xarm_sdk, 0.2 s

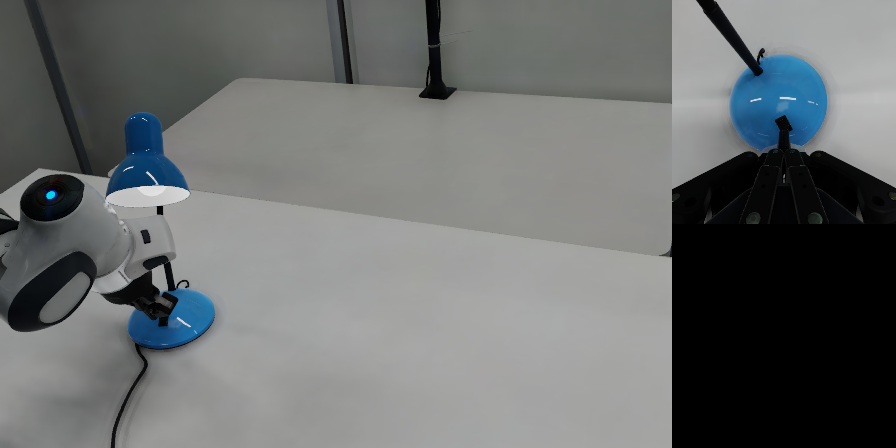R 574 170 72, 41 25 -88, 10 -97 -23, 0. Camera 8 -602 753, 69 50 -53, 51 -85 -13
arm.set_servo_cartesian([573.5, 170.2, 72.5, -165.6, -24.9, -0.2])
arm.set_gripper_position(2)

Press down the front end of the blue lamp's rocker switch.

arm.set_servo_cartesian([578.0, 173.1, 67.9, -165.5, -24.9, -0.2])
